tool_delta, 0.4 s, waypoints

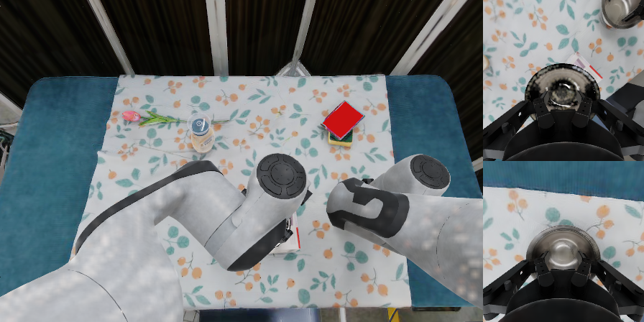R 331 817 179, 0 100 0, 1 0 -100, 62. L 53 710 131, -2 100 -1, 72 1 -69, 61. Camera 843, 1 93 37, 100 -1 0

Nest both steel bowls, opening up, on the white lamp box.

R500500500500500500523 L489503495500501501523
